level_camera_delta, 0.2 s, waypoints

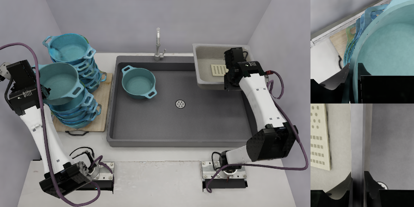R 343 733 524, 43 82 39, 1 42 -91, 13. L -437 653 401, -59 66 47, 49 -17 85, 10. Camera 975, 1 87 50, 100 -2 0

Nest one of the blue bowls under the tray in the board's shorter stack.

R500500500500500500487 L502506500501500500490
